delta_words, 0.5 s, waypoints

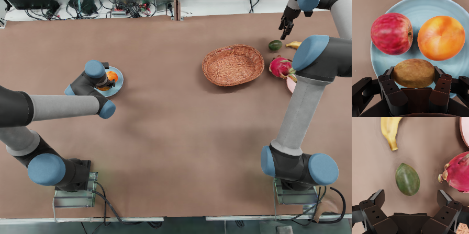R 559 933 850, -3 98 -21, -15 -21 -97, 85. L -426 1005 572, -23 94 24, 97 20 13, 61. Camera 1053, -3 93 36, 100 3 0

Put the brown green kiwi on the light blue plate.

R right 0 open 1 L down 9 near 1 tipaway 0 close 40
